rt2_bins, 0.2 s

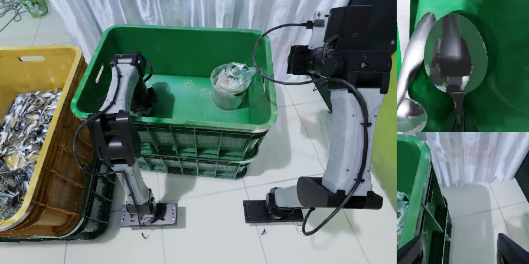R 330 -253 522, 78 -6 -62, -8 -100 0, 59. L 359 233 254, -1 0 -100, 36 -93 0, 5. Camera -120 33 941, 48 0 -87, -3 -100 -2

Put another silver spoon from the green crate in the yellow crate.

0 128 128 128 128 128 128 99 127 129 153 127 109 129 255
